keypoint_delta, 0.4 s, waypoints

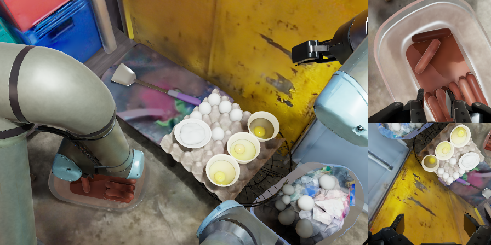R 263 505 400, -1 88 48, -100 2 -7, 87. L -291 1096 388, -9 99 -13, 59 15 79, 36. Camera 1232, 1 89 46, 100 -1 0

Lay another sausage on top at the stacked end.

R500500500504500500496500500 L436568490541494506497510545
